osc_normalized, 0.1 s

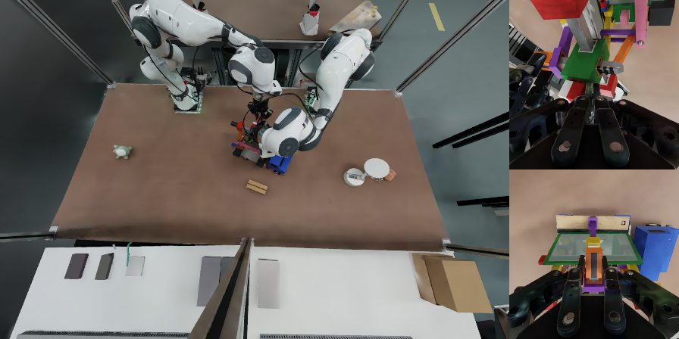R 337 44 305, 2 -1 -100, 41 91 0, 22. L 426 5 337, -62 -36 -70, 71 -63 -31, 0. Camera 877 25 1053, -31 0 -95, -2 100 0

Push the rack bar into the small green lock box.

[-0.006, 0.004, -0.001, 0.000, 0.000, 0.000, 1.00, 0.036, 0.003, 0.009, -0.002, -0.002, 0.001, 1.00]
